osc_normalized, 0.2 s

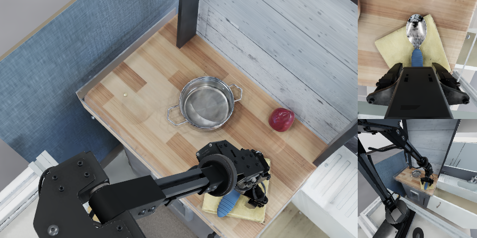R 248 -74 26, 1 -2 -100, 9 -100 2, 49. Camera 73 -99 770, 27 22 -94, 64 -77 0

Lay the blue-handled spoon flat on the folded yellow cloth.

[-0.002, 0.005, 0.015, 0.000, 0.000, 0.000, -0.99]
